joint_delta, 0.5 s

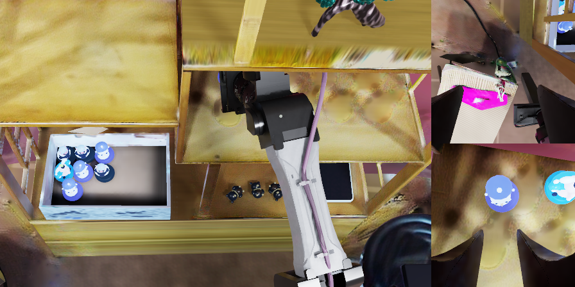R joints 14 93 113 -60 3 2, 399 -139 342, 75 13 -65, 18 -98 1, 39. L joints 35 99 124 -93 17 33, 280 391 308, 45 -4 -89, -3 -100 3, 87. Camera -110 -6 1166, 43 -10 -90, -3 -100 9

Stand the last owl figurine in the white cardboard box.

R497579586493497498515 L500500500500500500501
